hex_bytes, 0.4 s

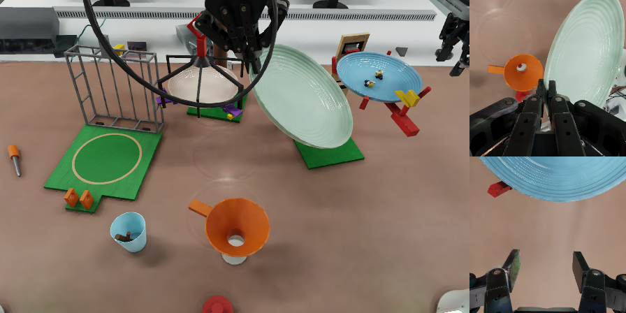R 515 387 625, 0 100 1, -12 -1 99, 54. L 35 254 397, 29 96 -3, 93 -28 -24, 4. Camera 728, 2 76 65, 100 -3 0

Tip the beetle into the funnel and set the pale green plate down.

8008008008008008005CB8F77ACA5E65A84B740FFF
